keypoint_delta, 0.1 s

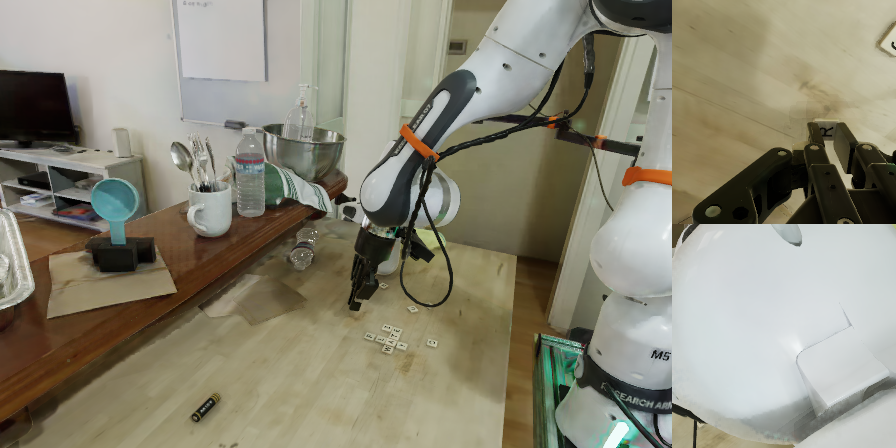R 61 482 744, -24 97 -4, 11 -2 -99, 17. Camera 518, 2 38 92, 100 -5 0

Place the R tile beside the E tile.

R536492493500499471506500507
